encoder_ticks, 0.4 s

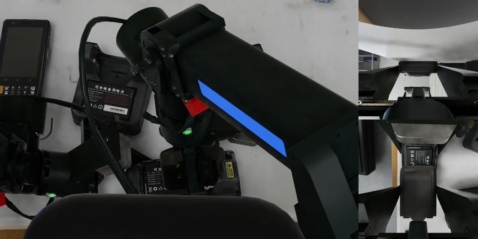R joints 34 136 108 -62 1 116, 378 8 80, 1 -1 -100, 99 14 1, 55. L joints -5 136 61 7 60 66, 374 62 15, 11 -89 -45, 99 12 1, 68. Camera -9 4 849, 50 1 -87, 2 -100 0
2440,3593,3282,1341,2059,3368,55,1995,3595,2741,2128,2734,2794,68

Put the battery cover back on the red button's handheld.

2462,3632,3340,1314,2055,3397,15,1995,3595,2741,2128,2734,2794,27
